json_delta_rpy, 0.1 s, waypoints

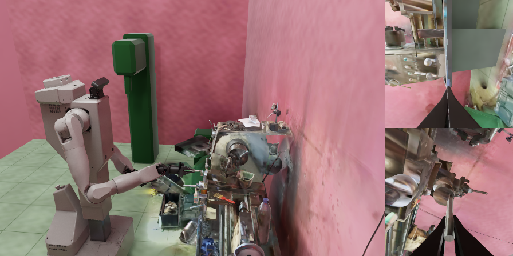R 718 -51 116, 100 1 0, 0 38 93, 11. L 403 191 -116, 97 2 -25, -25 0 -97, 0. Base. Head 0 33. Camera 925 -1712 1024, -12 93 -34, 99 13 0

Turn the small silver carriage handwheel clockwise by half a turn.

{"right": {"position": {"x": -2.8, "y": 2.9, "z": -1.0}, "rotation": {"roll": 9.2, "pitch": 0.5, "yaw": 0.6}, "grip": 0.00}, "left": {"position": {"x": 0.7, "y": 0.5, "z": 0.2}, "rotation": {"roll": 0.4, "pitch": 0.1, "yaw": -0.5}}, "base": {"forward": 0.0, "left": 0.0, "turn_left": -0.1}}
